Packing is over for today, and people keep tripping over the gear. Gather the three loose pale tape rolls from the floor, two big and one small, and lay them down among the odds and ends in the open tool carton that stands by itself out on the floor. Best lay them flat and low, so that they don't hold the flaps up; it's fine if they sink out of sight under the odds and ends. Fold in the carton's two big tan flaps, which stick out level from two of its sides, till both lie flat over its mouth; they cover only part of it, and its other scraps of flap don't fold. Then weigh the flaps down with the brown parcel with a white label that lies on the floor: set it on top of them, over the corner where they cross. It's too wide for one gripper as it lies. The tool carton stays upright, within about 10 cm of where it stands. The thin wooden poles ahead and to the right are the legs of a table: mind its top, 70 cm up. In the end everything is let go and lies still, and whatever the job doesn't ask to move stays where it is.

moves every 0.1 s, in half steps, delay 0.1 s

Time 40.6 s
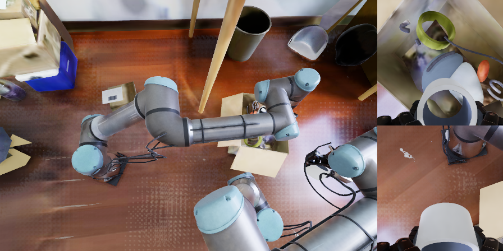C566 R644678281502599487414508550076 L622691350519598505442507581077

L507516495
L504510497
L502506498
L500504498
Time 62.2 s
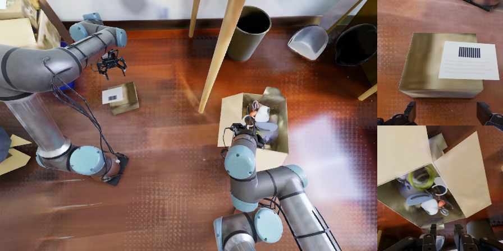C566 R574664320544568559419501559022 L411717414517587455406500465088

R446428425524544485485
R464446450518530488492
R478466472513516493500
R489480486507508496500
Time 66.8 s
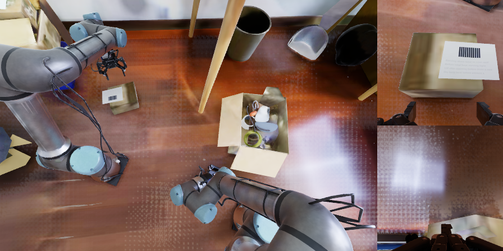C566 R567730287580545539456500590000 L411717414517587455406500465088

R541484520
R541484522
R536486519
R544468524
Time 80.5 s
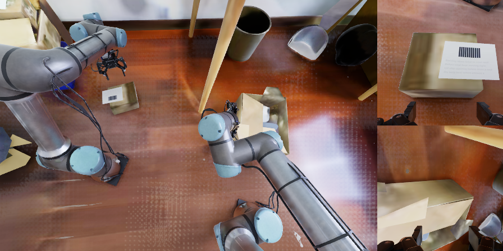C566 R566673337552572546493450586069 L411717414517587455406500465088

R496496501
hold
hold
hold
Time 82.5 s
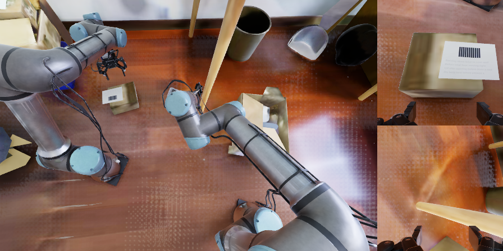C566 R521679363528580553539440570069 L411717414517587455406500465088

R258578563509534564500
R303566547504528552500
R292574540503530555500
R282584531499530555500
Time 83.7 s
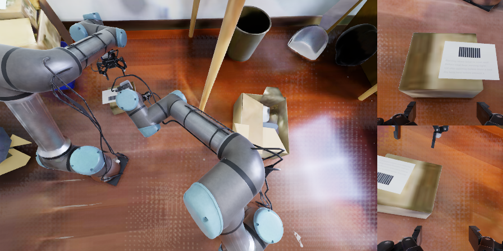C566 R447706373492587549588483544069 L411717414517587455406500465088

R373572474487520529500
R408554480492514520500
R440536485495508513500
R465522491497504507500
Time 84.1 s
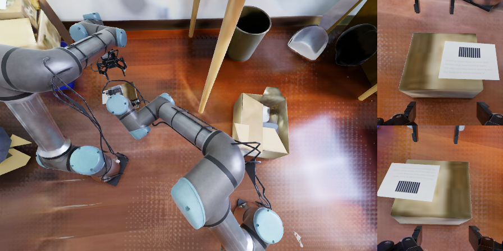C566 R431715370485587546593497536069 L411717414517587455406500465088

R482514493
R491508496
R495506497
R497506496
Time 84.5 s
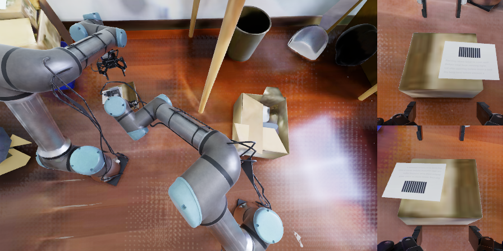C566 R428717369483587546594499535069 L411717414517587455406500465088

R498504498
R498504498
hold
hold
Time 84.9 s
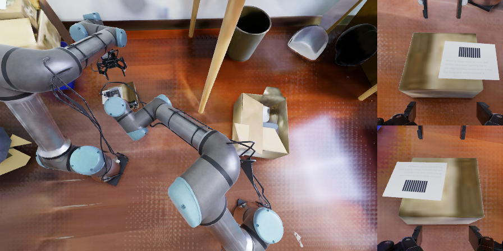C566 R428717369483587546594499535069 L411717414517587455406500465088

hold
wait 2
R500510502 L499512496500500500483
R500522502 L501522494500500500483
R501532504 L500534492500498500483
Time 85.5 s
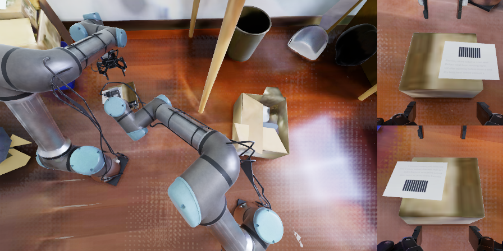C566 R428718369483587546594499535069 L411717414517587455406500465088

R501540504 L500542490
R501546504 L502548487500498500491
R501544504 L502544489
R501544506 L502544487
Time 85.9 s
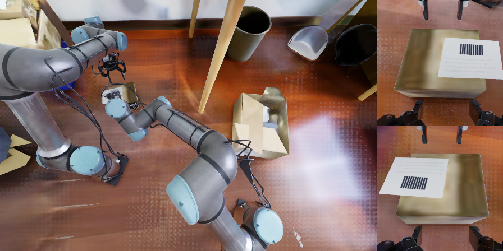C566 R427722369483587546594500535069 L411722412517588455407500464071

R500540508 L504540487
R500538510 L504538487
R500536510 L506536489
R498532511 L506532489
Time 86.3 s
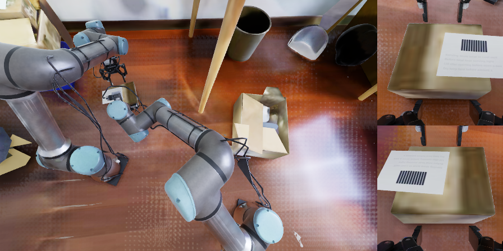C566 R427727370483587546594499535069 L411726411517588455407500464071

R498528511 L506530491
R498524511 L504526491
R498522511 L504524491
R500520510 L504522491
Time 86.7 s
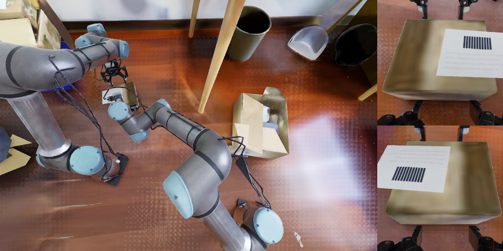C566 R427730371483587545594499535069 L412730410517588455407500464071

R500518510 L505520493
R500514508 L503516493
R500508508 L505512493
R498504511 L504508491
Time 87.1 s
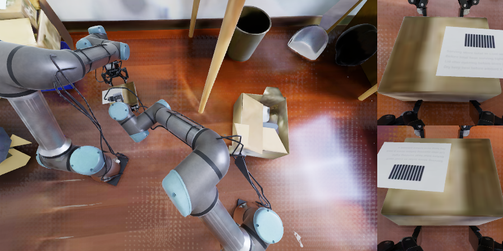C566 R426732372483587545594499535069 L412732409517588455407500464071

R498502513 L506506489
R498502513 L506504489
R498502513 L506502489
R498502511 L504500491
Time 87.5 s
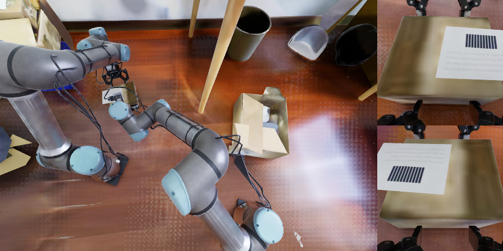C566 R426733373483587546594499535069 L412733408517588455407500464071

R500500510 L504498491
R500500510 L504498491
R500500510 L505498493
R500500510 L504498491
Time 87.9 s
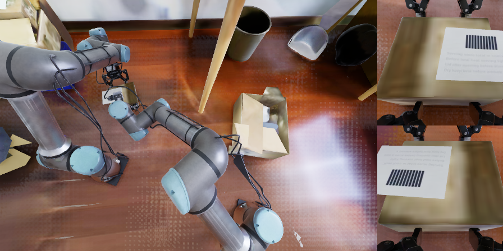C566 R426733374483587545594499535069 L413733407517588455407500464071

R500496508 L505494493
R502490508 L505490495
R501490506 L503490495
R501490506 L503492495
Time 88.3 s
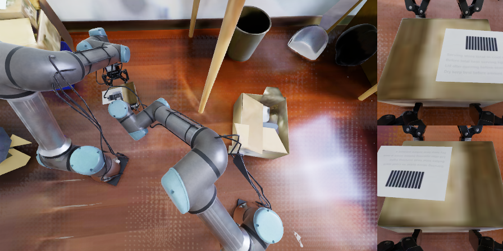C566 R425733374483588545593499535070 L413732407517588455407500464071

R501490506 L503494495
R501490506 L504496497
R501490506 L504498497
R501490506 L504498497
R501490506 L504498497
R501490506 L504498497
R501488506 L504496497
R501486506 L504494497
R507476503500498502500 L509484492
R510468498 L512476487
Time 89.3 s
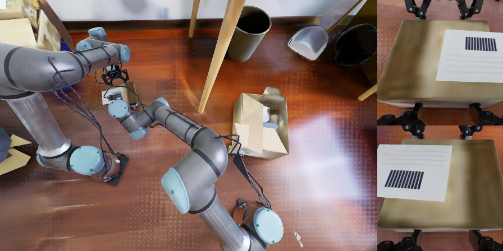C566 R425733374484588545593499536070 L413732407517588455407500464071

R526456487 L524464475498496500500
R540448474500496502500 L535456462
R557436460500494502500 L551444447498492498500
R569426449502492502500 L562436435498492498500
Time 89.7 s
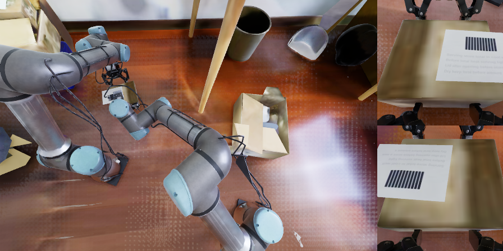C566 R428729372483588544593500537070 L415728405517588455407500463071

R580418441502490502500 L573428426498490498500
R587414436502490502500 L578422421498490498500
R593410433502490502500 L584420418498490500500
R595410432502490502500 L586418418498490500500
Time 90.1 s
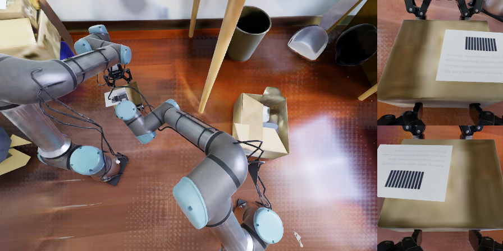C566 R437721365481588544592500540070 L423719397519588456408500460071

R597408432502490502500 L588416417500490500500
R598408431502490502500 L590416419500490500500
R599408433500490502500 L590416419500490498500
R601410435500490502500 L592416420498488498500
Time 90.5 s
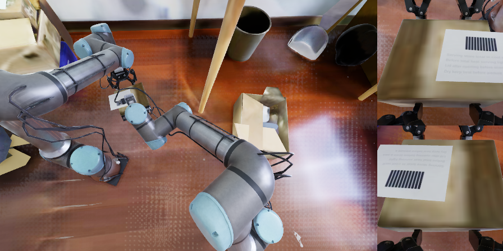C566 R450709356479588543590500545070 L434708387521588457410500455071

R602410437500488502500 L593416422498488498500
R604412437500488500500 L593416422498488498500
R604412438502488500500 L595416424498490498500
R604412438502490500500 L595416426498490498500
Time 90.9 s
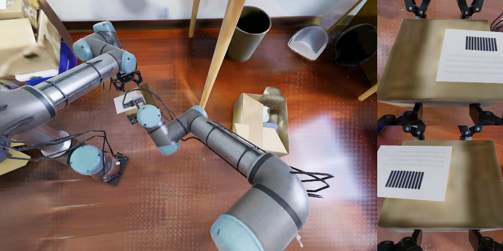C566 R460700349477588542588500548070 L443699379523588458413500452071

R604412440502490502500 L596416428498490498500
R605412442502490502500 L598416429500490500500
R607412444500490502500 L598416431500490500500
R607412446500490502500 L599414433500490500500
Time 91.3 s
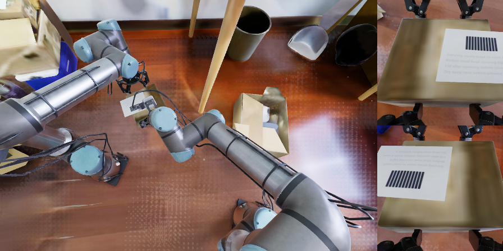C566 R474689340475588541585500553070 L456689370525588459415500447071

R610412447500490502500 L601412435500490498500
R610412449500490502500 L602412437500490498500
R611414451502488500500 L604412438498490498500
R611414453502488500500 L604412438498490498500
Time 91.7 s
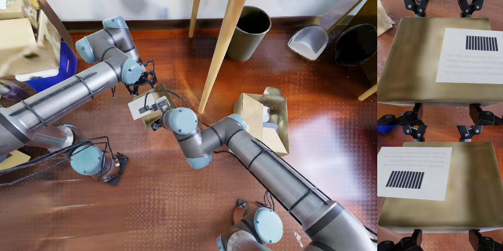C566 R487678334473588539583500556070 L468678363527588460417500444071

R609418456502490500500 L601416443498490498500
R606420458502490500500 L599418446500490498500
R595428463500492502500 L590426451500490498500
R586436469500492502500 L581434457500492498500
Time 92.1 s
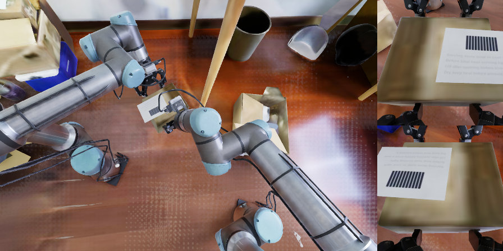C566 R500668329471588539580500560070 L479669357528588461420499440071

R561454478 L559450468
R540470486 L540466478
R521484492 L524478487
R511492496 L515486491
